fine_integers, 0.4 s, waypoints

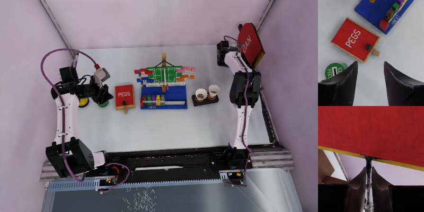R 442 -476 148, 5 -95 -32, -8 -32 94, 6. L 300 262 217, 48 -67 -57, -81 -59 0, 40. Camera -184 38 978, 47 -1 -88, -4 -100 -2
44233,-47634,14795,18940,-419,985,635,30037,26238,21692,21926,-11150,11503,3992

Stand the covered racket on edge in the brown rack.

44306,-47832,13245,18974,-121,635,0,30031,26227,21690,21922,-11150,11503,3956
